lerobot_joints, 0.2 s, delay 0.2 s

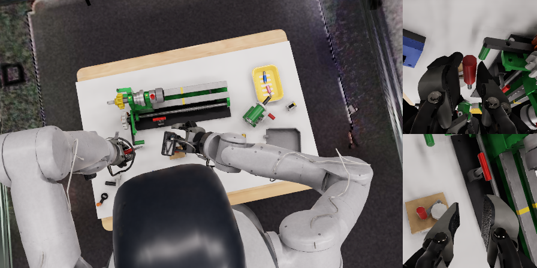R joints -54 -46 17 -109 -70 0 32, 358 -12 126, 47 59 -66, 88 -34 32, 24. L joints -29 -90 85 -106 168 1 -11, 328 161 107, 6 -24 -97, 98 18 1, 13. Camera 155 -49 1361, 14 -3 -99, -20 -98 0
{"right_j1.pos": -53.9, "right_j2.pos": -45.8, "right_j3.pos": 17.1, "right_j4.pos": -109.3, "right_j5.pos": -70.4, "right_j6.pos": 0.0, "right_j7.pos": 31.9, "right_grip.pos": 20, "left_j1.pos": -28.7, "left_j2.pos": -90.3, "left_j3.pos": 84.7, "left_j4.pos": -106.1, "left_j5.pos": 168.3, "left_j6.pos": 1.3, "left_j7.pos": -10.6, "left_grip.pos": 11}

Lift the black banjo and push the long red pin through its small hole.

{"right_j1.pos": -54.4, "right_j2.pos": -52.9, "right_j3.pos": 8.0, "right_j4.pos": -103.6, "right_j5.pos": -90.6, "right_j6.pos": 3.7, "right_j7.pos": 27.5, "right_grip.pos": 20, "left_j1.pos": -23.0, "left_j2.pos": -93.8, "left_j3.pos": 95.1, "left_j4.pos": -93.1, "left_j5.pos": 175.0, "left_j6.pos": 9.6, "left_j7.pos": -19.5, "left_grip.pos": 0}
